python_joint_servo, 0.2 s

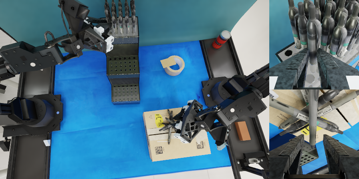R joints 29 -15 28 -16 58 -107, -121 -146 183, 2 38 -93, -79 58 22, 26. L joints 15 -16 19 59 35 -66, 214 68 372, 68 -64 -34, -69 -73 0, 9. Camera -146 18 779, 29 -3 -96, -11 -99 0
right.servo_j([0.504, -0.263, 0.497, -0.275, 1.009, -1.862])
right.gripper.move(0.026)
left.servo_j([0.264, -0.273, 0.328, 1.023, 0.604, -1.145])
left.gripper.move(0.009)

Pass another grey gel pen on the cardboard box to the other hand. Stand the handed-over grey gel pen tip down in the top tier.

right.servo_j([0.493, -0.253, 0.506, -0.271, 0.994, -1.867])
right.gripper.move(0.028)
left.servo_j([0.262, -0.271, 0.351, 1.053, 0.593, -1.178])
left.gripper.move(0.000)
